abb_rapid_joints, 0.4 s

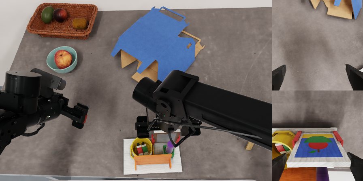R joints 53 100 81 -70 0 50, 197 -54 108, -1 0 -100, 4 -100 0, 86. L joints -16 57 53 -45 7 8, 265 206 191, 57 -29 -77, -44 -90 1, 87. Camera -1 1 710, 50 5 -87, 0 -100 -5
T_ROB_R: MoveAbsJ [52.8,99.8,80.5,-70.3,0.4,50.3], vmax, fine, tool0;
T_ROB_R: g_MoveTo 86.1;
T_ROB_L: MoveAbsJ [-15.9,57.4,52.7,-44.7,7.2,8.0], vmax, fine, tool0;
T_ROB_L: g_MoveTo 87.4;

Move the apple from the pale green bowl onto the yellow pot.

T_ROB_R: MoveAbsJ [50.2,93.2,83.5,-75.7,0.2,45.3], vmax, fine, tool0;
T_ROB_R: g_MoveTo 86.4;
T_ROB_L: MoveAbsJ [-6.3,79.5,64.8,-42.5,6.7,-1.3], vmax, fine, tool0;
T_ROB_L: g_MoveTo 87.8;
